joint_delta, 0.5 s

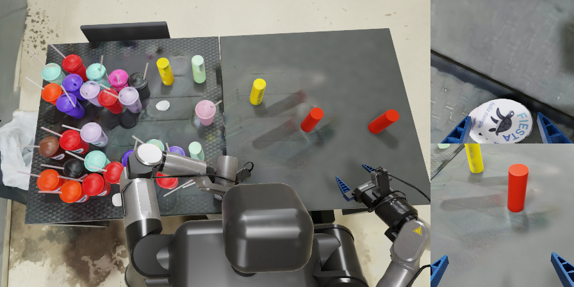R joints 34 -27 -55 -124 83 -73 39, 245 -412 228, 76 31 -57, 38 -93 -1, 101. L joints -76 29 -94 -107 -117 -70 -132, 229 33 21, 0 1 -100, -86 -52 0, 60. Camera 54 51 1243, 30 0 -95, -4 -100 -1

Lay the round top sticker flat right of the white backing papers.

L500499501502502500502479
